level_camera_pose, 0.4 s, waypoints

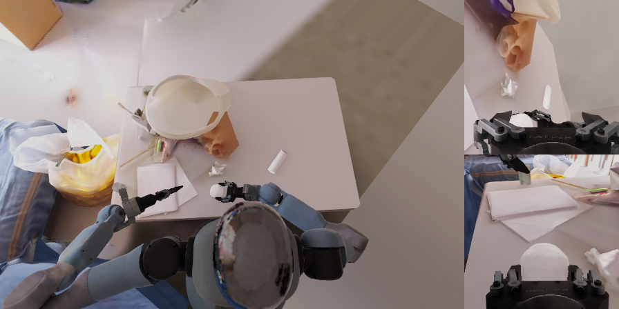R -82 1194 225, -85 52 14, 16 0 99, 61. L -224 1054 218, 84 28 47, 38 -92 -13, 103. Camera 1218, 0 94 33, 100 0 0
R479799306415552514516500599061 L444763305584528547538408487103

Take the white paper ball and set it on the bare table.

R479799306415552514516500599099
